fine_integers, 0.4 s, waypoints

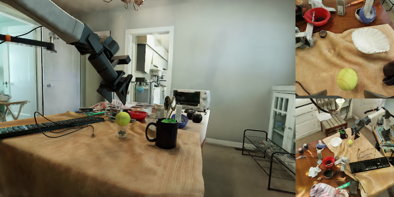R 483 140 163, 69 20 -69, 27 -96 0, 74. Camera 177 -388 235, 67 74 -9, 74 -67 5
48250,14009,16254,-27691,-3819,-11793,7400

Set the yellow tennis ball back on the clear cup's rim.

44642,12912,21217,-27090,-3744,-12917,7382
